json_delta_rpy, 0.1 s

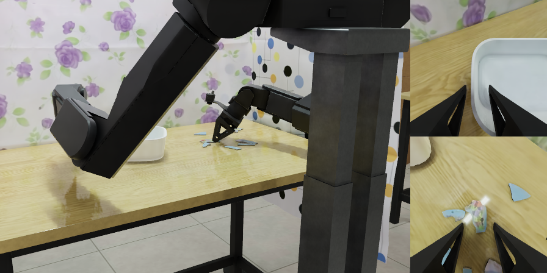R 513 -123 19, 39 40 -83, 72 -70 -1, 56. L 557 304 64, 56 -27 -79, -43 -90 0, 41. Camera -642 637 381, 82 -51 -25, -52 -85 0

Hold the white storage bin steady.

{"right": {"position": {"x": -0.3, "y": -0.2, "z": -1.5}, "grip": 0.57}, "left": {"position": {"x": 0.4, "y": 0.5, "z": -0.5}, "rotation": {"roll": -0.1, "pitch": -0.2, "yaw": 0.1}, "grip": 0.31}}
